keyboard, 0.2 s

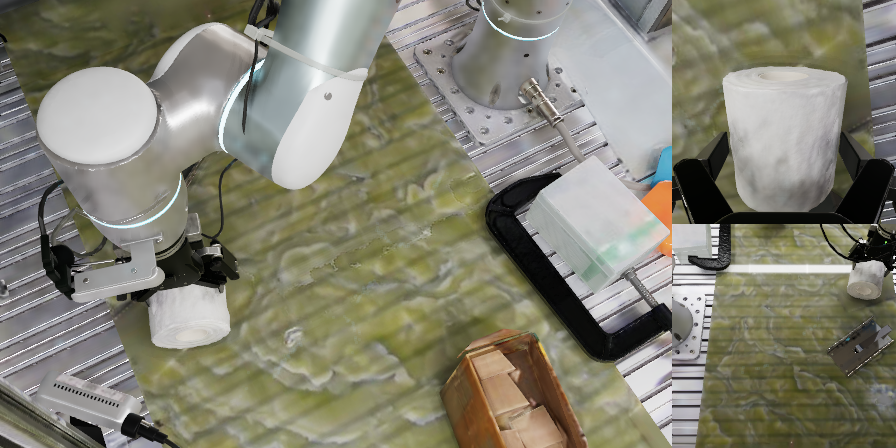R -179 913 340, 0 100 0, -98 0 -21, 93. Camera 990, 2 90 44, 100 -3 0

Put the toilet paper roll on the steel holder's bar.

> f2 x1
